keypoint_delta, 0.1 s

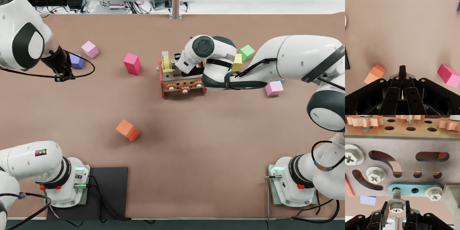R 68 844 618, -9 85 52, -98 0 -17, 32. L -395 699 417, 0 100 0, -1 0 100, 1. Camera 1040, 0 94 35, 100 0 0

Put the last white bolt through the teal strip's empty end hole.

R501505505465503488528503499 L500500500500500496500500505
